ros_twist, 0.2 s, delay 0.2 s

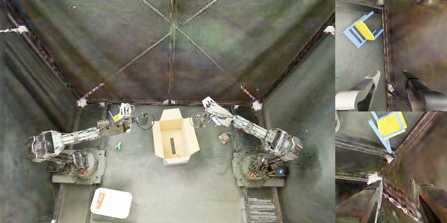R 259 -248 245, 35 -29 -89, 83 53 15, 28. L 257 243 230, 69 9 -72, 72 -3 69, 39. Camera -234 23 1239, 44 -1 -90, 2 -100 1

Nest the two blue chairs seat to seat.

right_twist: {linear: {x: 0.000, y: -0.065, z: -0.049}, angular: {x: -0.25, y: 0.09, z: 0.60}}
right_gripper: {position: 0.028}
left_twist: {linear: {x: 0.049, y: 0.039, z: 0.003}, angular: {x: 0.63, y: 0.16, z: -0.33}}
left_gripper: {position: 0.040}
